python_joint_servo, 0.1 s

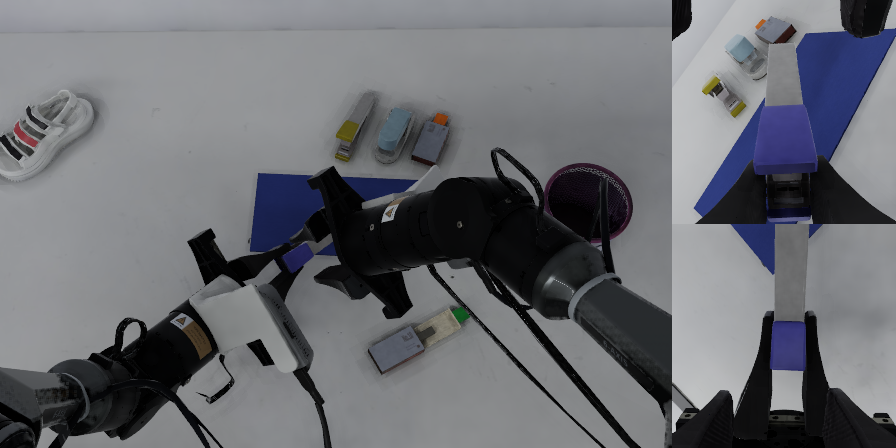R joints 34 103 -74 35 38 60, 328 24 136, 22 57 -79, -69 -48 -54, 37. L joints -29 106 -30 16 -52 26, 347 61 68, 71 -61 -37, -69 -49 -53, 18. Camera 1 8 868, 44 0 -90, -1 -100 0
right.servo_j([0.602, 1.806, -1.291, 0.613, 0.660, 1.043])
right.gripper.move(0.037)
left.servo_j([-0.502, 1.857, -0.523, 0.279, -0.908, 0.450])
left.gripper.move(0.018)

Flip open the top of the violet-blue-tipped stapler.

right.gripper.move(0.038)
left.servo_j([-0.505, 1.827, -0.549, 0.293, -0.914, 0.449])
left.gripper.move(0.003)
